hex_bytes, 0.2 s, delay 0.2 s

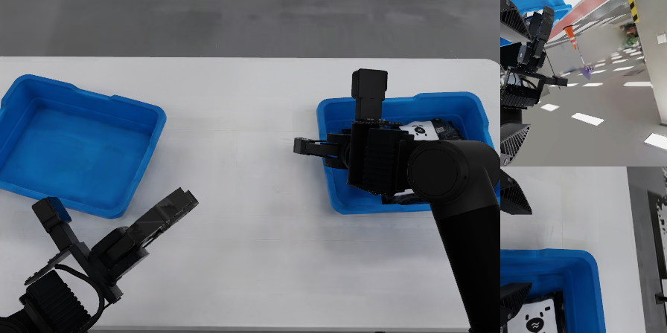R 132 771 449, -22 80 55, 97 22 7, 82. L -78 619 285, 77 -24 59, 2 -92 -39, 96. Camera 845, 0 89 46, 100 0 0

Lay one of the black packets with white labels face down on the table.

77B95F7D27A87E97B93B780080080080080080019E
